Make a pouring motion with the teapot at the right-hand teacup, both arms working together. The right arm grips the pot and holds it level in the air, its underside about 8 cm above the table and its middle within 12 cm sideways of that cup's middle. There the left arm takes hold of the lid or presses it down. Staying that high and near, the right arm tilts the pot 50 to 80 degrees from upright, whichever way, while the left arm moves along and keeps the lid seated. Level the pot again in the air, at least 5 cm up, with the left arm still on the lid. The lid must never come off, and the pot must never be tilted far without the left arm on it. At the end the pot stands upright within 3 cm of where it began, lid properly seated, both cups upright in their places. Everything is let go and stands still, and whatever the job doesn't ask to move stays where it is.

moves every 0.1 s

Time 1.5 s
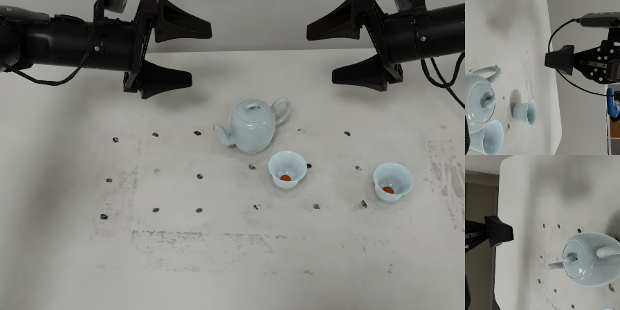C554 R531618379412544521546588512100 L489615376594529515531406488100

R500500500498501498460 L502499498502500501460
R500500500496502497460 L504497497503500503460
R500500501491505493460 L508494493507499506460
R500498502488507489479 L513488489512500508460
R499496502487509487493 L517484484515501510471
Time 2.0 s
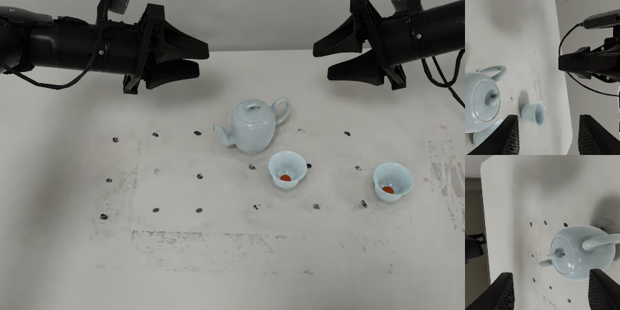C554 R531620378418553519554584497045 L491615374592535518538409484033

R498493502487511486500 L518484483516501510487
R498492502488512487500 L517485482516500511500
R498493503488513487500 L516486482516500511500
R497494502489514488500 L515487481516501511500
R496494502489515488500 L514487480516501510500
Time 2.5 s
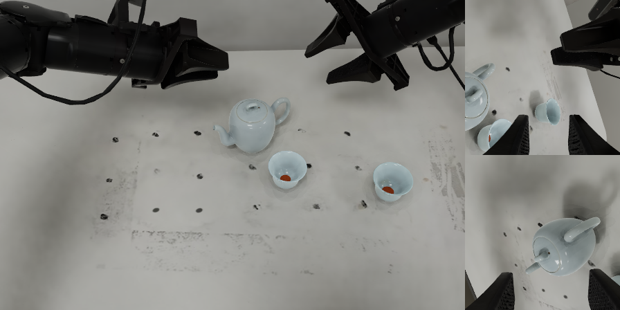C554 R530622378432571517565570470045 L497610366586544525550420467025

R495494502490516488500 L514487479516501510500
R495494501491517488500 L513487478515501510500
R494495500492517488500 L512487477515501510500
R493496500492518488500 L511487476516501510500
R491497499493518488500 L510487475516501510500
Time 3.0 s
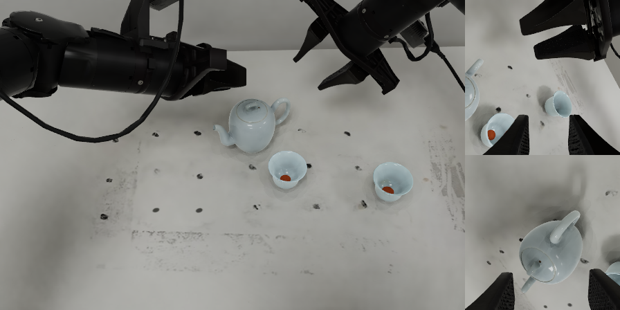C554 R527623377450585518567550445045 L502606356580550533559435452025

R490498497493519488500 L509487474516501510500
R490502495493518488500 L508487474516501510500
R490504494494517489500 L506488475515501509500
R494505495495513492500 L504490482512500507500
R495506495496511493500 L502491485510500506500
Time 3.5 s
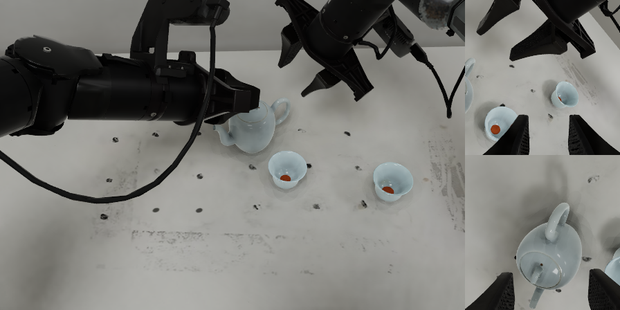C554 R522625375467593519559535427045 L504603347575552541565452441025

R496505495497509494500 L502492487509500505500
R496504495498509494500 L502492488508500504500
R496503496499507495500 L502493489507501504500
R496503497499506495500 L501492490506500503500
R498502498499504496500 L501493493505500502500
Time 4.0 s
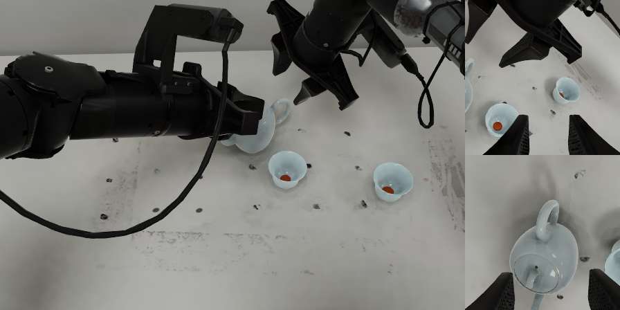C554 R520627373476595519553530420045 L505601342573553544567460438025

R498502498499504496500 L500494493505500502500
R498502497499505496500 L500494492506501502500
R497502497499505496500 L501493492506501502500
R498501498499503497500 L501493494504500501500
L501494497
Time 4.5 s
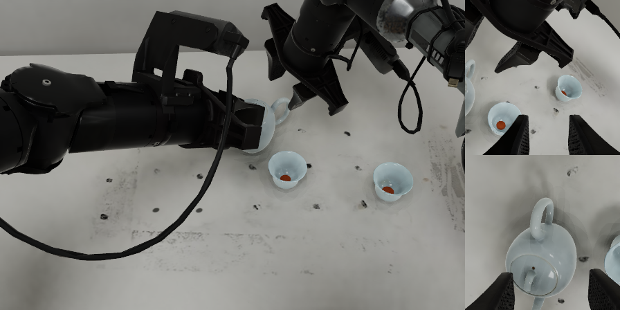C554 R519628372480596519549526417045 L505601339571553546568465435025

L501495499
R502498500 L501495499
R501498500 L501495499
L501495499
L501496499
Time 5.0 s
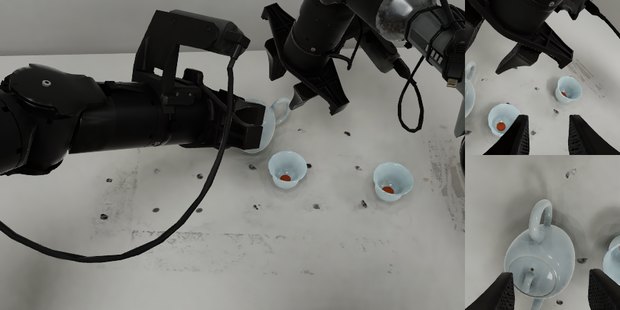C554 R519628372481596519550526417045 L505600339571552547568466435025

L500497499
hold
hold
hold
hold
R500510510503500500500
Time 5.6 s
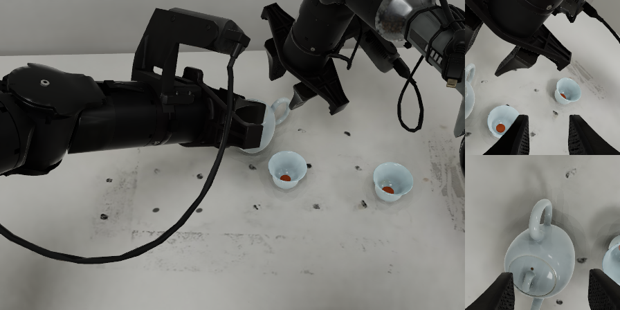C554 R519628372482596519550526417045 L505599339571552547568466435025

R500518519504500499500
R500518518504500499500
R500520515503501500500
R499519513503501500500
R498519512503501501500
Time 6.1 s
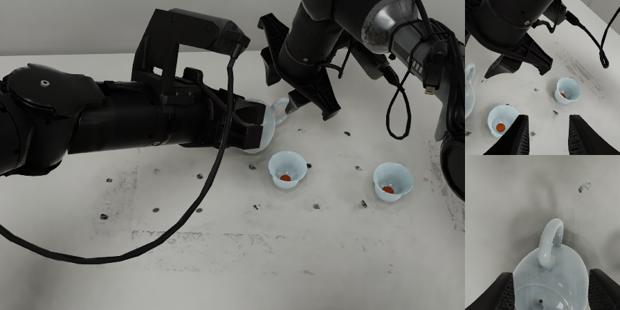C554 R519636376483596521550527418045 L505599339571552547568466435025

R498517511
R499514509
R500510507
R500508507
R499508507
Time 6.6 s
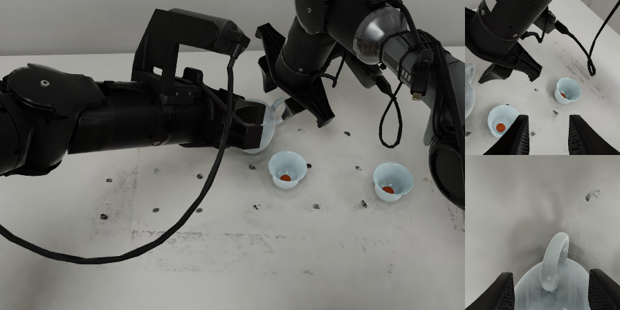C554 R518641378483596522550528418045 L505599339571552547568466435025

R498508506
R498509506
R499508506
R499505505
R500502504
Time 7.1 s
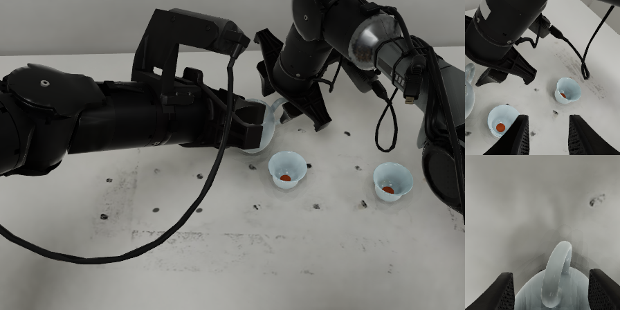C554 R518644379483596522550527418045 L505599339571552547568466435025

R500500504
R500500504
R500500503502500500460
R500501502501500500460
R501502500500500500471
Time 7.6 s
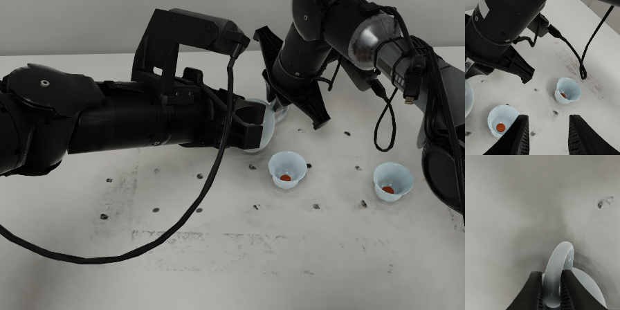C554 R517643380482596524549529418011 L505599339571552547568466435025

R501502499500500499490
R501501499500500500491
R501502499500500500491
hold
hold
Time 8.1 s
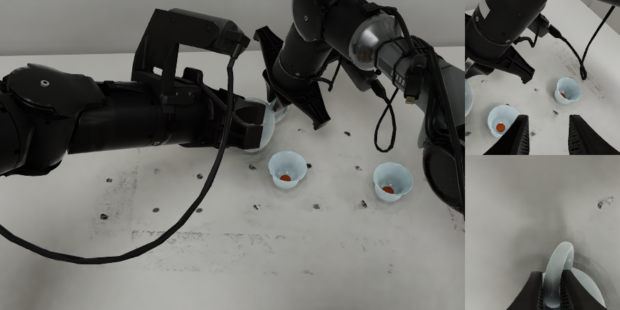C554 R517643380482595524549530418011 L505599339571552547568466435025

hold
hold
R500495499 L504501501501500501500
R500489500 L507502502
R501475500500495500491 L516503505504500503500
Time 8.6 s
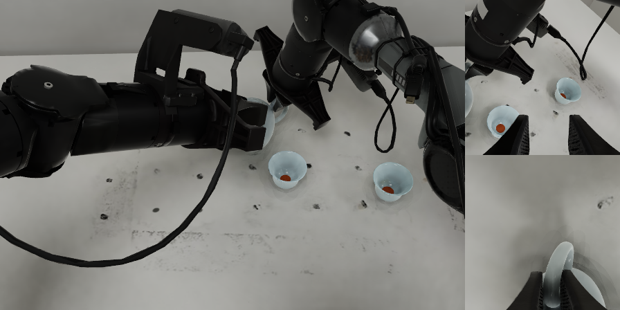C554 R517643380483596524550529418011 L506599339571552548568467435025

R501460501501490500491 L524505508505500504500
R499459503502490501491 L521506508505500503500
R504456502504487503491 L525509509505500504500
R509457500505484504491 L530509511507500505500
R520460493504481504491 L535509511508500505500
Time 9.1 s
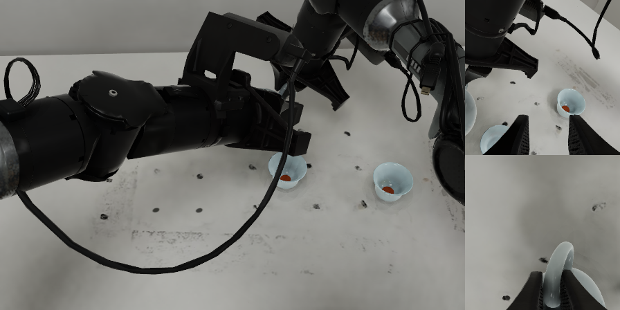C554 R521635379480596520565528429011 L517602341568552551569476432025

R529460488503480504491 L536510510509499505500
R523467490503484504491 L526509508507499504500
R524472490504487504491 L523508507507499504500
R526475487504487504491 L523508507506499504500
R528475486504487504491 L525508507507499504500
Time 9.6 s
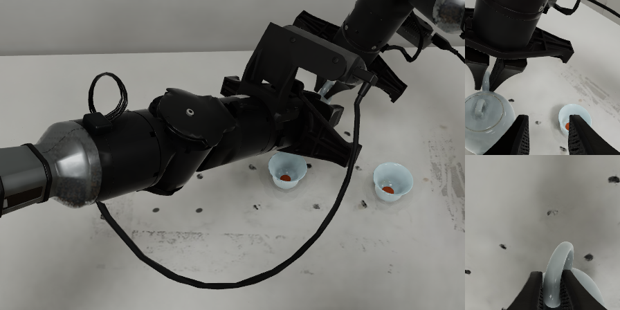C554 R534629372475596514578528444011 L528605344565550557571488430025

R529475487505488505491 L525509505507499504500
R528476489505491505491 L523508505507499504500
R524478491505492504491 L521507505506499503500
R518480493505493504491 L517506504505499503500
R510481496505495504491 L512505503504499502500
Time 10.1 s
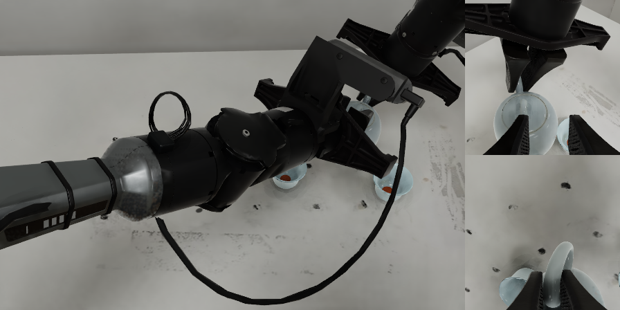C554 R547627367471595512584531455011 L536608345563548561571496430025

R507482497504497504491 L510505503503499502500
R505482498504498504491 L510505503503499501500
R505482498504498504491 L509504503503499501500
R504482499504498503491 L508504502
R503482500504498503491 L508503502502500501500
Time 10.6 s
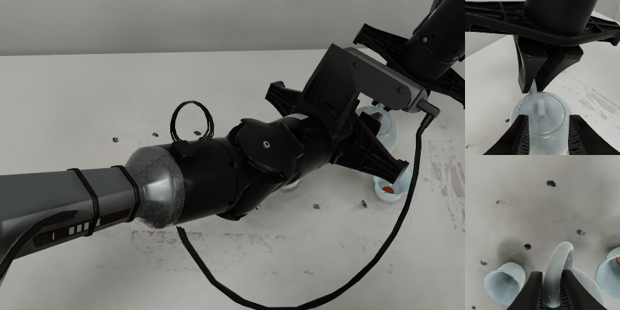C554 R551627364470595511585532458011 L538609345561547564572500431025

R503482500504498503491 L508503502
R503482499504498503491 L508504502502500502500
R502483500503499504491 L507504502
R499483502503500504491 L505503501
R497483502503500503491 L503503501
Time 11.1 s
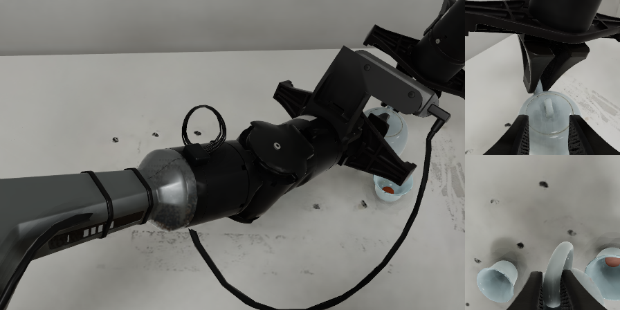C554 R553626364470595511586532460011 L540609345561546564572502430025

R495483502503500503491 L502502502
R495484502503500503491 L502502502
R495484502503500503491 L502502501
R495484502503500503491 L502502501
R496486502502500503491 L501502501
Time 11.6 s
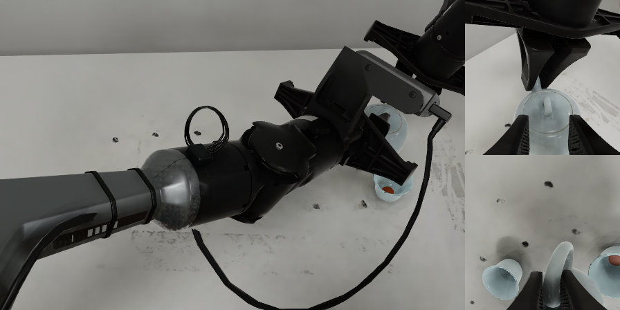C554 R553624364468594513585534460011 L541609346561546564572502431025

R497490501
R499494502
R500497501
hold
hold
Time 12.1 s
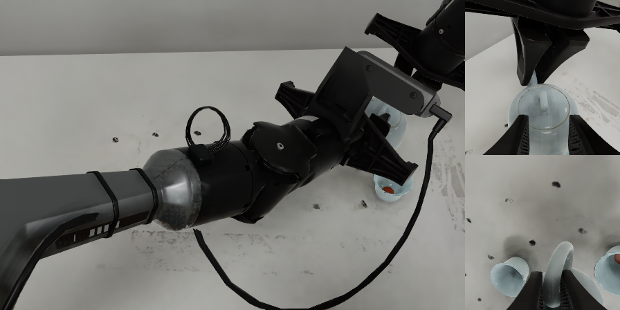C554 R552622364467593514585536461011 L541610346561547564572502431025

hold
L507504509
L512508516
L511509516
L509511514
L507510513
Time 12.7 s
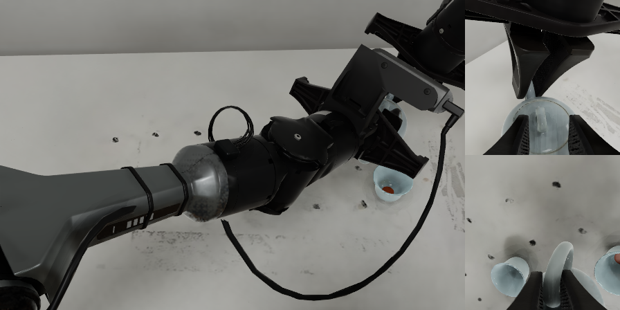C554 R552622364467593514585536461011 L546613350560546565572504431025

L506509512
L504508510
L504507508499500500500
L504505506
L503505506
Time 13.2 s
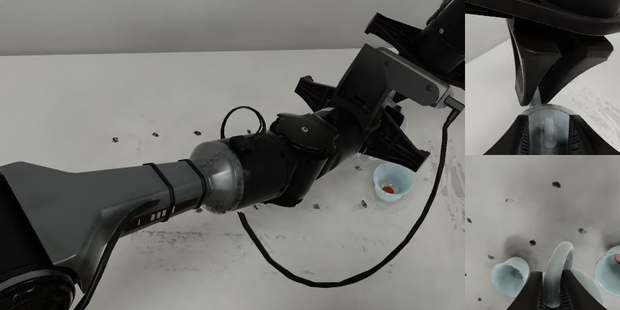C554 R552622364467593514585536461011 L547616354559547566573504432025

L502506505
L502507505
L501504504
L500501503
L499501502
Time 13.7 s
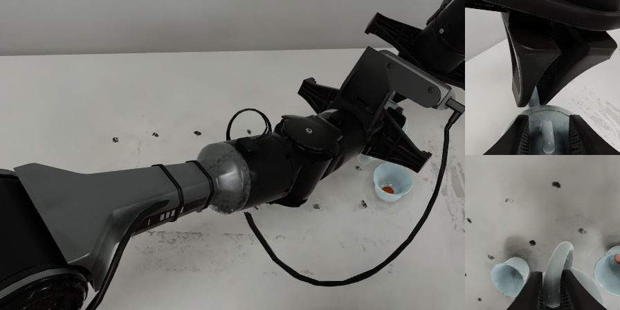C554 R552622364467593514585536461011 L548618355559547566573504432025

hold
hold
L500501500499501500476
L500501500500500500476
L500502500500500501490
L499503500499500501494
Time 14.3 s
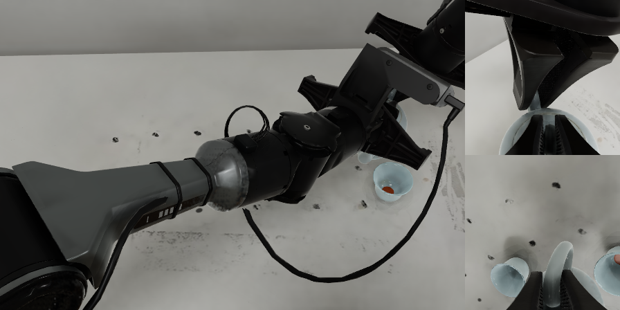C554 R552622365467593514585536461011 L548617355560546565573503431008

L499503500500500501494
L499502500500500501494
L499502499
L499502500
L499502500
L499502500
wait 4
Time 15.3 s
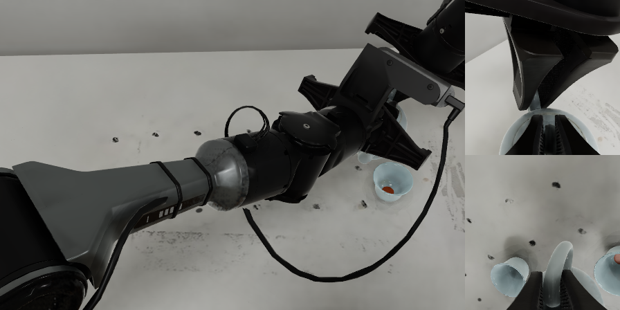C554 R552622364467593514585536461011 L548617355560547565572504431008

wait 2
R500499500502500500491 L500501500501499501494
R500499501503499501491 L500502500502499501494
R501498501506498503491 L502502500505498503494
R502496502509497504491 L504501500508497504494
R504495503513496506491 L506500501513496506494
R504493504516495508491 L508500502516495507494
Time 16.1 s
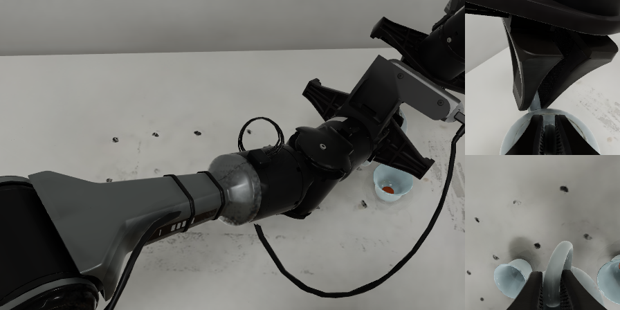C554 R553623364461590521584544467011 L549618355556544571574514434008

R505491506519494509491 L509500503519494509494
R505490506521494510491 L509500503520493510494
R505490506522494511491 L509501503521493510494
R505489506522494511491 L509502504522493511494
R505489506523494511491 L509502504522494511494
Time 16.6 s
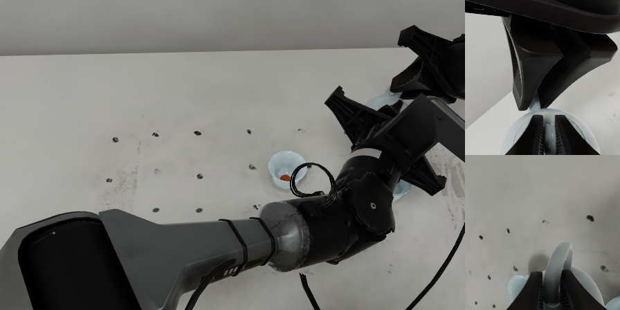C554 R555621366447575540578562489011 L553619355544528585574542448008

R505489505523494511491 L509503504522494511494
R505489505523494511491 L509504504521494510494
R505489504523494511491 L509504504521493510494
R504490503521493511491 L509505504520493510494
R503493502518493511491 L507507503517494510494
